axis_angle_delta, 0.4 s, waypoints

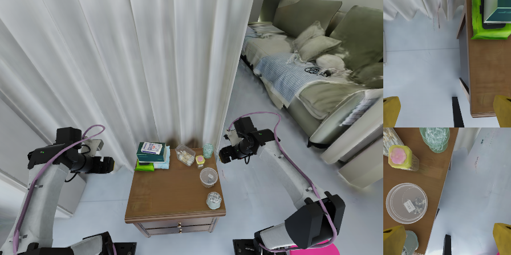R 330 -216 211, 38 15 -92, 34 -94 -1, 80. L 262 352 239, 42 0 -91, 0 -100 0, 85. Camera -89 -11 822, 70 -3 -71, -2 -100 2

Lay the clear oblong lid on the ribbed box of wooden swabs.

right position: -6.0 -10.5 2.5; rotation: -0.04 -0.07 -1.00 17.5; gripper: 8.0
left position: 0.0 0.0 0.0; rotation: -0.53 0.79 -0.32 0.1; gripper: 8.5
